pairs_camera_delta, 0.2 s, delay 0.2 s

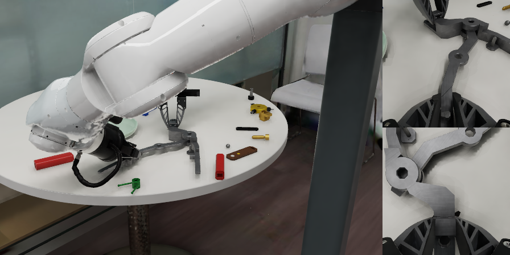R -50 -5 1121, 0 99 13, -100 0 0, 22. L -137 65 985, 47 28 83, 81 23 -54, 12. Camera 465, 0 -92 -39

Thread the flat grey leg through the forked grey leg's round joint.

R: grip=-22 | L: position x=+8 y=-4 z=+10 rotation rx=-0.1 ry=+0.3 rz=-0.1 grip=-12
